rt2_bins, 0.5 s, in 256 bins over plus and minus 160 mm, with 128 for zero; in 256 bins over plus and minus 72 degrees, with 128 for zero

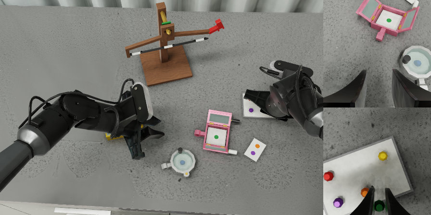R 360 -233 38, 31 -13 -94, -37 -93 1, 10. L 277 55 83, 18 -67 -72, -97 -26 0, 26. Camera -1 -5 715, 46 7 -88, 6 -100 -4

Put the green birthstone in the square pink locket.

0 91 211 129 128 127 157 255 128 128 128 128 128 128 186
